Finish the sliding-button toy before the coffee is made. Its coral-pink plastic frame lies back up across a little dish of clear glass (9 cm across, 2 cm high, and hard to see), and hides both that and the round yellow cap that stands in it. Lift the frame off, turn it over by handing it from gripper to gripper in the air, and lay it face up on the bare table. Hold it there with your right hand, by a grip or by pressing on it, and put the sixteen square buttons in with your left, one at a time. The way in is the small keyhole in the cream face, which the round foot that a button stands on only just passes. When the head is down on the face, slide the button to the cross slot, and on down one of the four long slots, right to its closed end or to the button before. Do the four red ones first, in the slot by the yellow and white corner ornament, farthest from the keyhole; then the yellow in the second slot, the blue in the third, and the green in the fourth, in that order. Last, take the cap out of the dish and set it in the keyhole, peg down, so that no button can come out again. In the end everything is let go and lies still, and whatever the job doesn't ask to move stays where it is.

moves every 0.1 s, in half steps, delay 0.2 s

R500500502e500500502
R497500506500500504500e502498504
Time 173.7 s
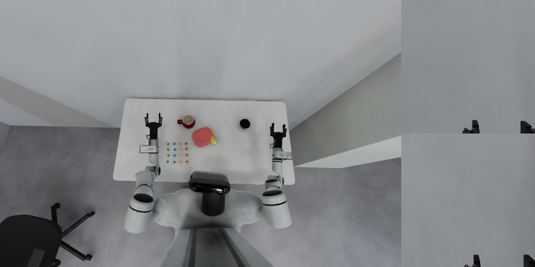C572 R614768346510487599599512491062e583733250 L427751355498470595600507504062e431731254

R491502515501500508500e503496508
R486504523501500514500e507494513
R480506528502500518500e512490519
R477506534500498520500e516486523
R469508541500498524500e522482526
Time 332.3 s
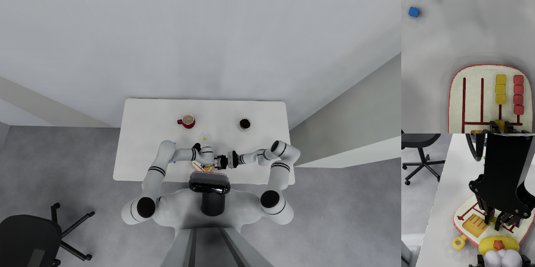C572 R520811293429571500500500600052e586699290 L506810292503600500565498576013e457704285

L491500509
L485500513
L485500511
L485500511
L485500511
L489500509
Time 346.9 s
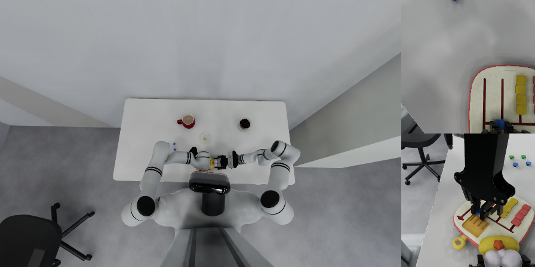C572 R520811293429571500500500600052e586699290 L501809287503600500565498576013e451707284

L504502498
hold
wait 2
L496500502
L491500507
L481500518
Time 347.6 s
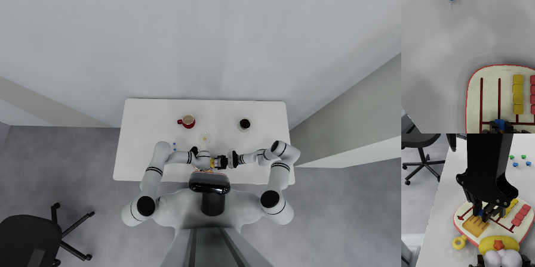C572 R520811293429571500500500600052e586699290 L502810287503600500565498576013e451707285

L474500524
L468502527
L468502525
L468502527
L468500527
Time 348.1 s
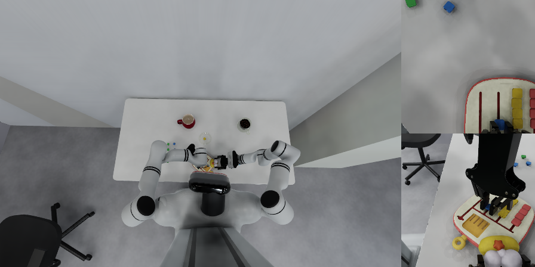C572 R520811293429571500500500600052e586699290 L497810291503600500565498576013e447706285

L466500527
L466500527
L476502520
L485500513
L494500505
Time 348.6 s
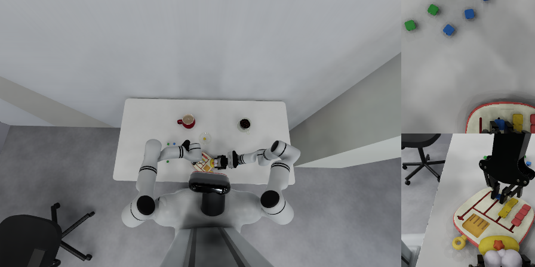C572 R520811293429571500500500600052e586699290 L490810297503600500565498576013e442705286

L496500504
L496500502500500500514
L496500502500500500509
L496498502500498500505
hold
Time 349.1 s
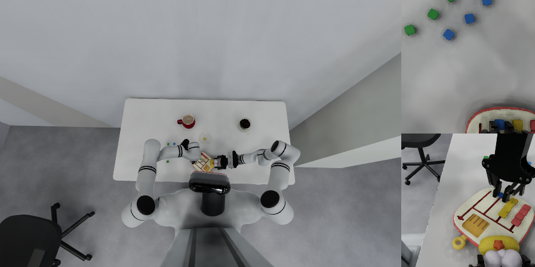C572 R520811293429571500500500600052e586699290 L490810298503600500565498576021e441704286

L494478501500502500500
L490458499500504500500
L462466505500518502507
L438484505500530502507
L424498505502530502505
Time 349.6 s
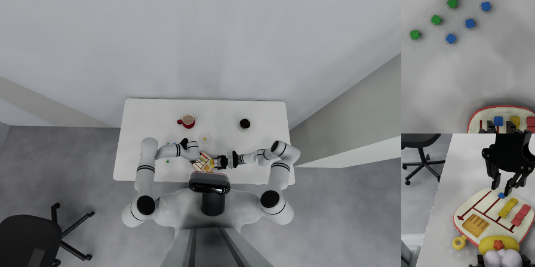C572 R520811293429571500500500600052e586699290 L487804297504600499571498571022e436701287

L426502504502530502500
L426504504502532502500
L428502506500532502500
L454502504500516502500
L462502503502512502500e466508481
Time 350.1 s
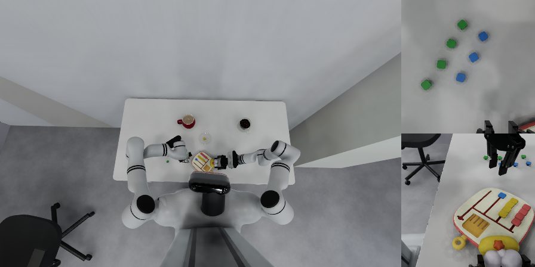C572 R520811293429571500500500600052e586699290 L469805298502600499589499545027e423697285

L462502499500520500500e462510477
L452504500500518502500
L470500501500510502500
L478500500500508502500
L480500500500510500500
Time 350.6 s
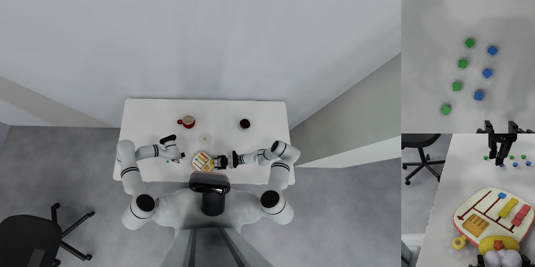C572 R520811293429571500500500600052e586699290 L460805298501600500594500533027e415697282

L478502500500508500500e479508484
L482502500500508500500e482510483
L482502498500506502500
L484500499500506502500
L484500499500508500500
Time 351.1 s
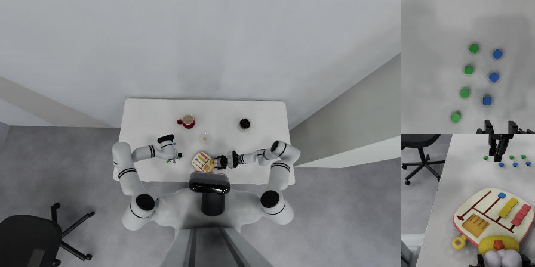C572 R520811293429571500500500600052e586699290 L456805298500600500597500526027e412697280

L486502499
L490502499
L496500498e495508494
Le497508494
hold
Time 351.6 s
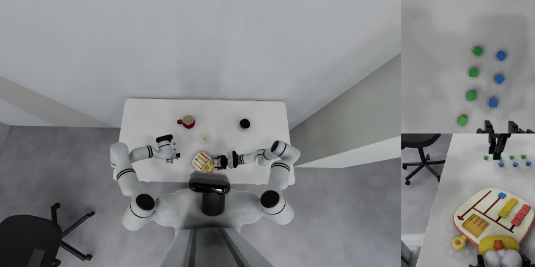C572 R520811293429571500500500600052e586699290 L453805298500600500597500523027e410696279

L504500498
hold
hold
hold
hold
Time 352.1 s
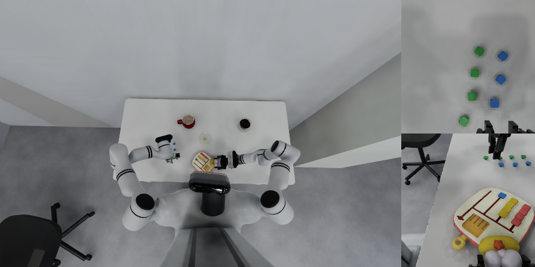C572 R520811293429571500500500600052e586699290 L453806298500600500597500523027e410697278

hold
L497510512
L496518522
L498514518
L501514512
L499518512
L497518510
L499514506
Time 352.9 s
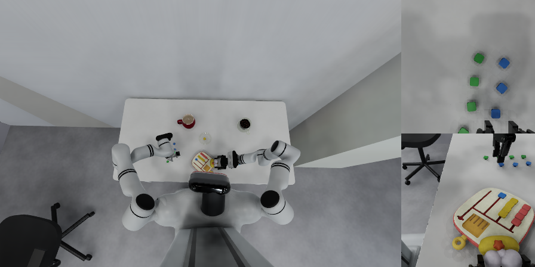C572 R520811293429571500500500600052e586699290 L452809303500600500598500522027e412699279

L496514504
L498514502
L498516500
L500516498
L498510498e501516492
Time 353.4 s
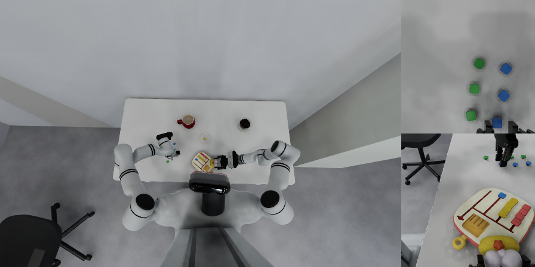C572 R520811293429571500500500600052e586699290 L452813304500600500598500522027e413701278

L498506498e499512492
L496504498
L496502498
L496502498
L496502498
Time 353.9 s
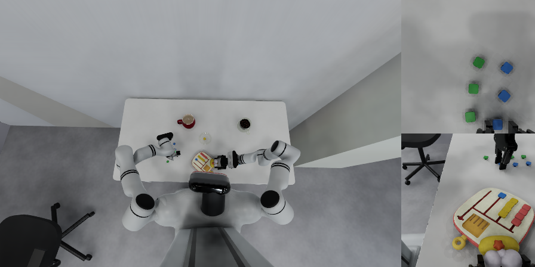C572 R520811293429571500500500600052e586699290 L452814304501600500598500522027e414703278

hold
hold
L498500500500500500480
L498500500500500500480
L500500500500500500489
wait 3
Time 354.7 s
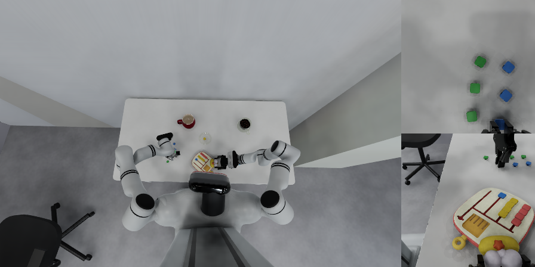C572 R520811293429571500500500600052e586699290 L452814304500600500598500522012e414702278

L502476500
L504452500
L527456490502490500490
L548470478500480500490
L558480471500486498490
L562488473500486498490
L565496466500484500490
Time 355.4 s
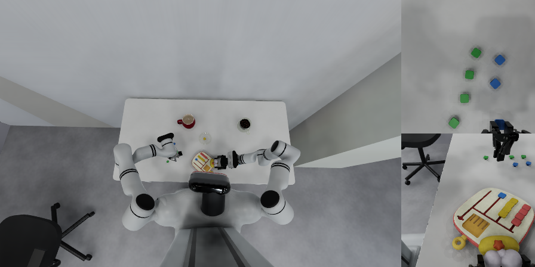C572 R520811293429571500500500600052e586699290 L459806300501600500594499534012e415701279

L571498466500484498490
L573500463498484496490
L571500464500482498490
L571498464500482498490
L571498462500484498490e555516507
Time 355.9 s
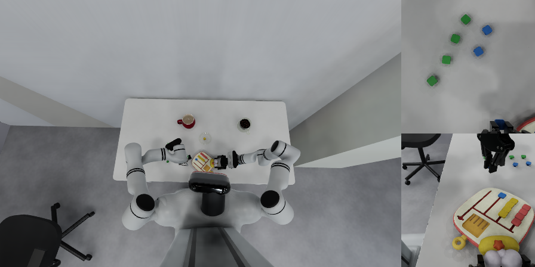C572 R520811293429571500500500600052e586699290 L475805292501600500586499552012e425706281

L571498464500482498490e559514507
L567500466498484498490
L565500466498482498490
L560498469500484498490
L550498472500488498490
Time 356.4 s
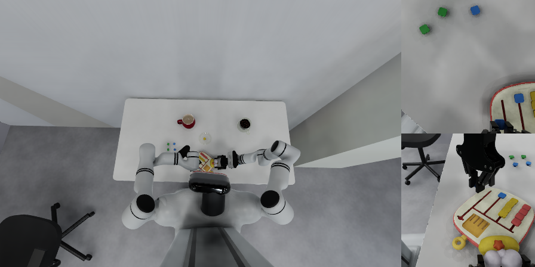C572 R520811293429571500500500600052e586699290 L491805284502600500574499567012e438710282

L538500479500490500490e539496505
L531500485500494500490e533488509
L525502488500496498490
L519508488
L515508491500498500490
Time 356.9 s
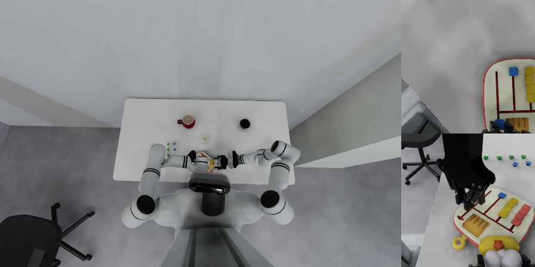C572 R520811293429571500500500600052e586699290 L500805279503600500568498574012e448711282

L515508491500496500490
L515506493e519488506
L513506493500498498490e519484508
L514506495500496498490
L506504499
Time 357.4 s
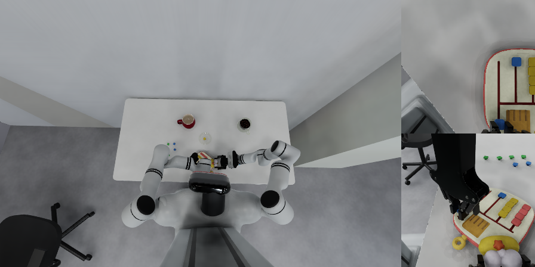C572 R520811293429571500500500600052e586699290 L503808277504600500566498575012e451711281

L506500495
L504500498
hold
hold
L504498498
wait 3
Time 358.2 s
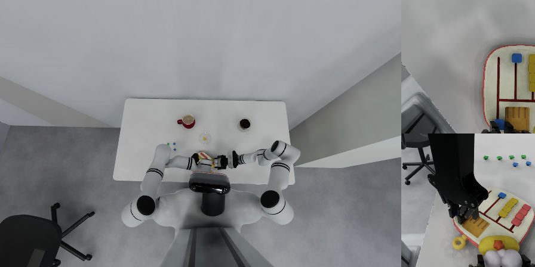C572 R520811293429571500500500600052e586699290 L504808277503600500564498577012e452711282

hold
L500502498
hold
L498504500
L498506500
L498506500e506490505
L500504500e507488507
L500504502
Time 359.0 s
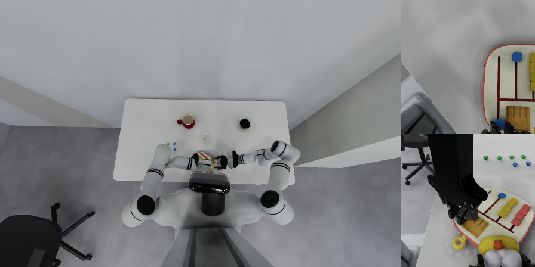C572 R520811292429571500500500600052e586699290 L504809276503600500565498576012e452711282

L500504500
L500506500
L500510500
L500508500
L500504500
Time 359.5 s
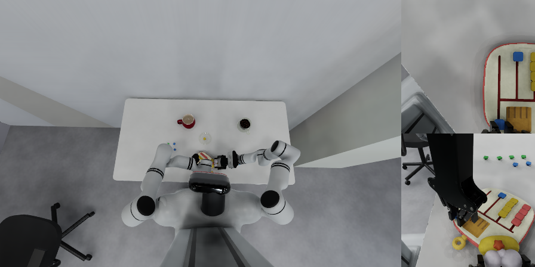C572 R520811292429571500500500600052e586699290 L504810277503600500565498576012e453710282

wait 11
L494500505
L487498509
L481498516
L479500518
L485502513
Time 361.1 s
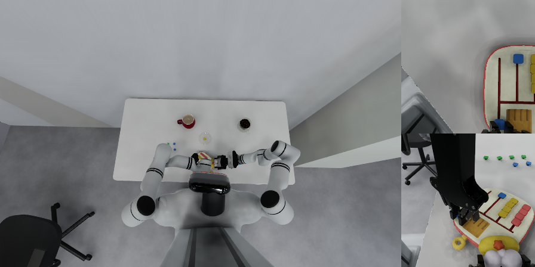C572 R520811292429571500500500600052e586699290 L503810278504600500565498576013e452709283

L487502511
L487500509
L485500511
L487502511
L487502511
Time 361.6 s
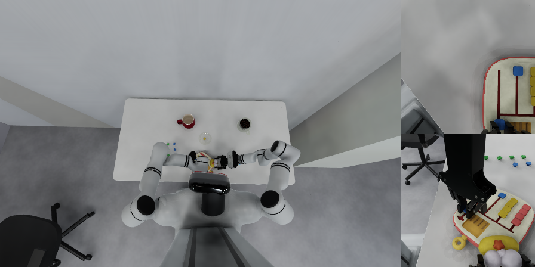C572 R520811292429571500500500600052e586699290 L499810281504600500565498576013e449709284

L491500507
L492500505
hold
hold
hold
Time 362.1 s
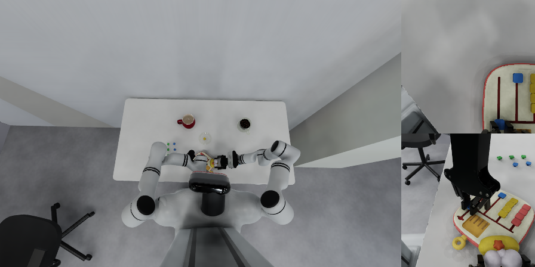C572 R520811292429571500500500600052e586699290 L498810282504600500565498576013e447708284

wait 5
L498500500
hold
hold
hold
hold
L506500505
L513500509
L517500513
L517500513
L513500509
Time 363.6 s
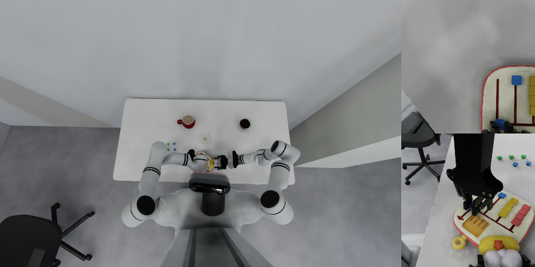C572 R520811293429571500500500600052e586699290 L499810284503600500564498576013e448708284

L513498509
L513498509
L513500509
L510500505
L506500501
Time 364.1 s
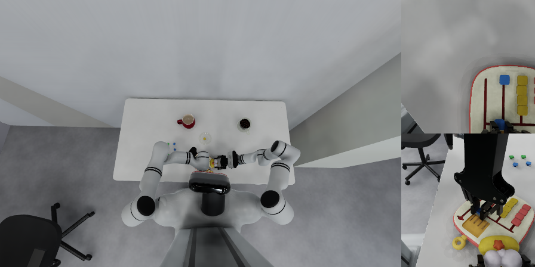C572 R520811293429571500500500600052e586699290 L501810286503600500564498576013e451707284

L504500500
Le506492503
L504500498
hold
hold
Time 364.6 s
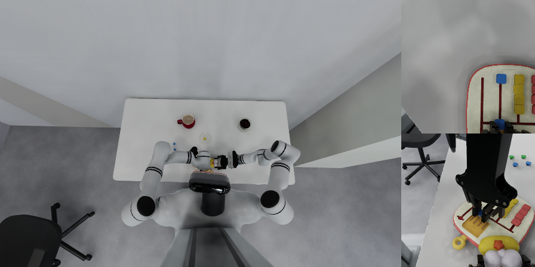C572 R520811293429571500500500600052e586699290 L502810287503600500565498576013e451707285

hold
L496500504
L491500509
L481500518
L472500523
L468502525
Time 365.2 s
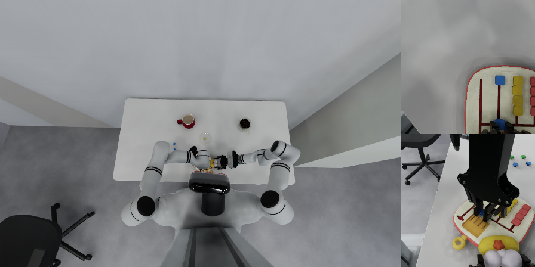C572 R520811293429571500500500600052e586699290 L501810288504600500565498576013e450706285

L468502525
L468502525
L468500527
L476500520
L483500514
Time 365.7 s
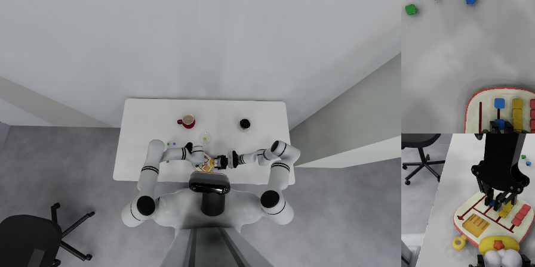C572 R520811293429571500500500600052e586699290 L494810294504600500565498576013e445705286

L492500505
L494500503
L496500502500500502514
L496500502500500502509
L496500502500502502505
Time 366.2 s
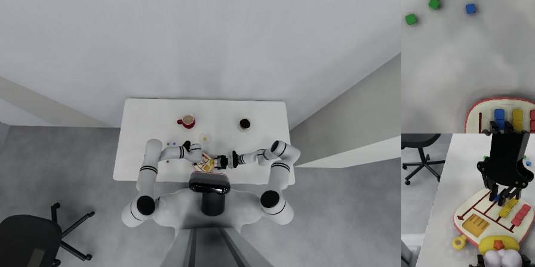C572 R520811293429571500500500600052e586699290 L493810295504600500564498576014e443704286

L498498498
L494480501
L492460503
L466468521502494502507
L441486533500488502507
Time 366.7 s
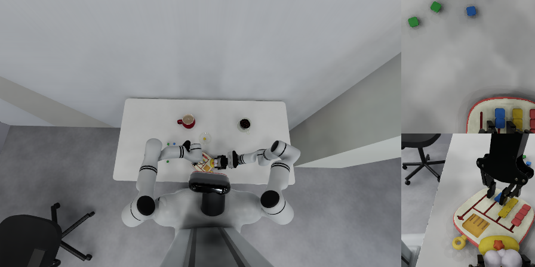C572 R520811293429571500500500600052e586699290 L492806295503600499565498576021e441703287

L438494529500488502500
L442498529500488502500
L439502531500488502500
L439502533500488502500
L440502531500488502500
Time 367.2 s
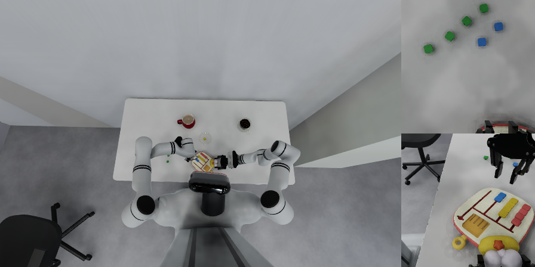C572 R520811293429571500500500600052e586699290 L478805302502600500558499582027e432699287

L444502529500490502500
L448502527500490502500
L462502521502492500500
L469502517502494500500
L473500512500494502500
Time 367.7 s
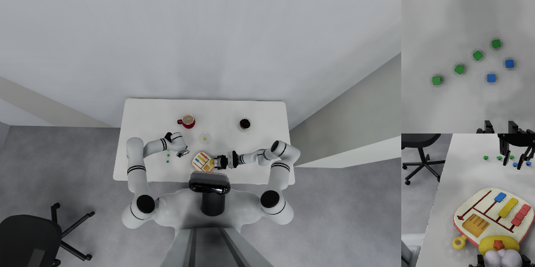C572 R520811293429571500500500600052e586699290 L466805308501600500551500586027e425698286

L477500512
L481500510
L483500510500496500500
L485500509
L485500509
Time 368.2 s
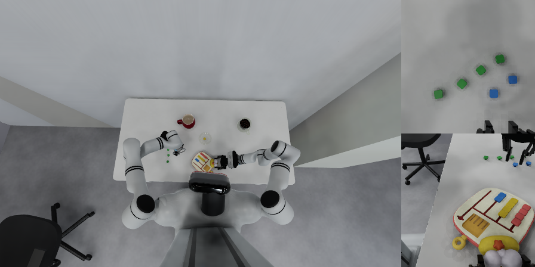C572 R520811293429571500500500600052e586699290 L461805311500600500548500588027e422697285

L485500507500498500500
L489500507
L492500505
hold
hold
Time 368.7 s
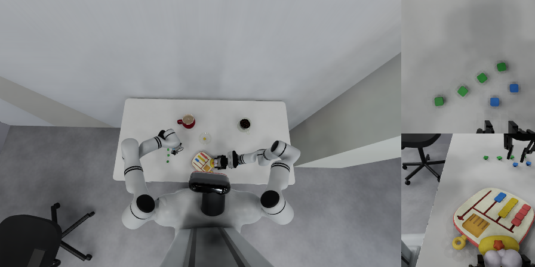C572 R520811293429571500500500600052e586699290 L458806312500600500547500588027e421697284

hold
L489508507
L479518512
L485514507
L492516501
L494520501
L490520501
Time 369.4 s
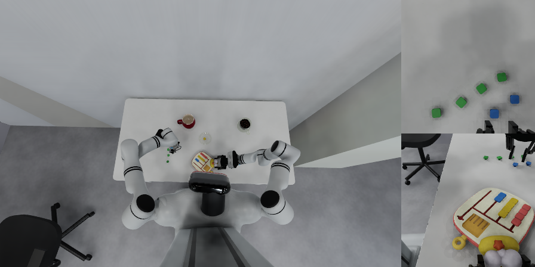C572 R520811293429571500500500600052e586699290 L455808314500600500547500588027e420698284

L496516498
L496514498
L500514498
L500516496
L504518496
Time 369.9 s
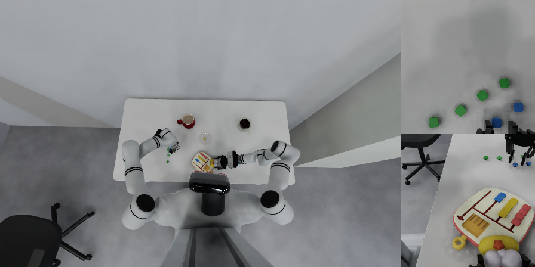C572 R520811293429571500500500600052e586699290 L452812315500600500547500589027e421701283

L502512496
L504504496
hold
hold
hold
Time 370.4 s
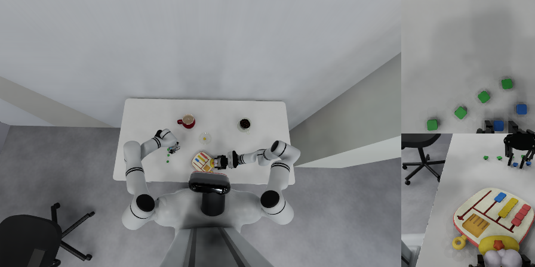C572 R520811293429571500500500600052e586699290 L452814315500600500547500588027e422702283

hold
hold
L502502498500500500481
L500502500500500500481
L500500500500500500488
L500500500500500500495
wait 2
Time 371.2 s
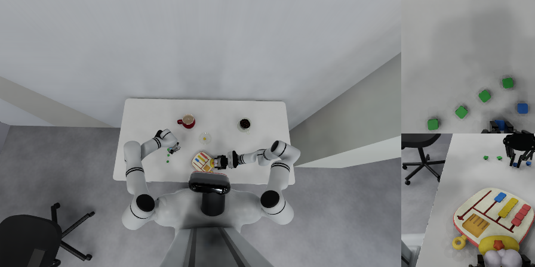C572 R520811293429571500500500600052e586699290 L453814315500600500547500588013e421701283

L500474500
L502448500
L521452488502502500490
L542470472502506500490
L553482461500510500490
L553490461500508500490
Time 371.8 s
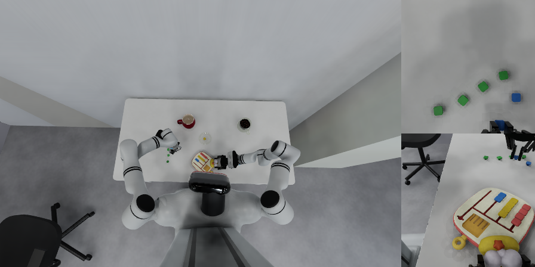C572 R520811293429571500500500600052e586699290 L458806311501600500548500588013e421698284

L558496457500510500490
L560500457500510500490
L542500472500508498490
L540500470500508498490
L547500466500506500490
